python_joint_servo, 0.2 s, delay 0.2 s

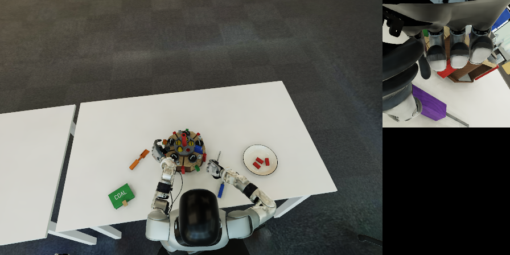R joints -28 -52 51 -3 -88 -14 1, 327 -105 36, 54 -22 -81, -37 -93 1, 32, tips -13 -74 136, -14 -119 135, 2 -82 86, 16 -84 82, 28 -86 76. L joints -27 7 -9 6 -4 47 45, 436 156 138, 91 -38 -15, 39 92 3, 32, tips 15 74 136, 12 120 134, 17 82 84, 30 83 78, 44 87 71. Camera -136 10 1121, 56 0 -83, -2 -100 -2
right.servo_j([-0.481, -0.916, 0.887, -0.056, -1.538, -0.250, 0.019])
right.gripper.move(0.032)
right.move_thumb(-0.013, -0.074, 0.136)
right.move_index(-0.014, -0.119, 0.135)
right.move_middle(0.002, -0.082, 0.086)
right.move_ring(0.016, -0.084, 0.082)
right.move_little(0.028, -0.086, 0.076)
left.servo_j([-0.471, 0.124, -0.159, 0.102, -0.078, 0.817, 0.784])
left.gripper.move(0.032)
left.move_thumb(0.015, 0.074, 0.136)
left.move_index(0.012, 0.120, 0.134)
left.move_middle(0.017, 0.082, 0.084)
left.move_ring(0.030, 0.083, 0.078)
left.move_little(0.044, 0.087, 0.071)

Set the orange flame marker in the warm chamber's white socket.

right.gripper.move(0.036)
right.move_thumb(-0.013, -0.075, 0.136)
left.servo_j([-0.500, 0.112, -0.162, 0.198, -0.070, 0.753, 0.787])
left.gripper.move(0.036)
left.move_thumb(0.015, 0.075, 0.136)
left.move_index(0.012, 0.119, 0.134)
